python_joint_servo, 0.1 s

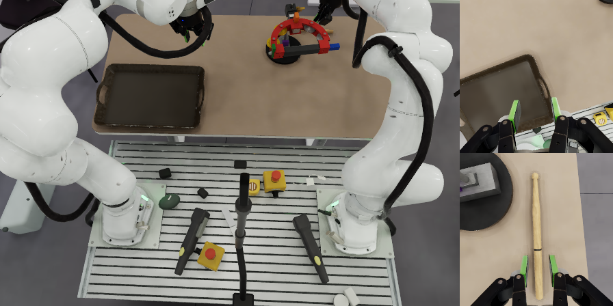R joints -5 43 11 -73 12 117 -86, 750 -304 51, 2 31 -95, 100 -6 0, 34. L joints -30 -18 -1 -124 4 117 -14, 444 157 261, 16 -4 -99, -26 -97 0, 49. Camera -313 9 1073, 41 2 -91, 4 -100 -1
right.servo_j([-0.080, 0.745, 0.198, -1.269, 0.207, 2.044, -1.496])
right.gripper.move(0.034)
left.servo_j([-0.526, -0.306, -0.014, -2.166, 0.062, 2.037, -0.250])
left.gripper.move(0.049)

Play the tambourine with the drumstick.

right.servo_j([-0.077, 0.757, 0.199, -1.287, 0.208, 2.075, -1.502])
